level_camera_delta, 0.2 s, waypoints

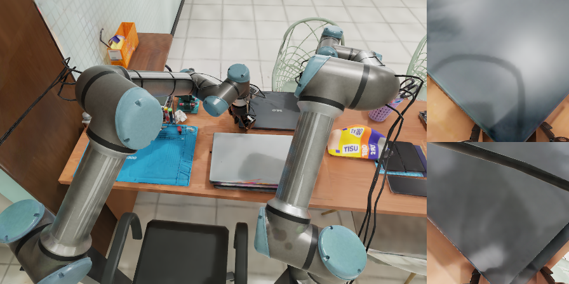R 450 872 969, -6 100 -7, -67 1 75, 56. L 121 872 776, 12 99 11, 67 0 -74, 56. Camera 887, 0 79 62, 100 0 0

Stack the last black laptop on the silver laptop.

R496442500500500500480 L502440502501501499480
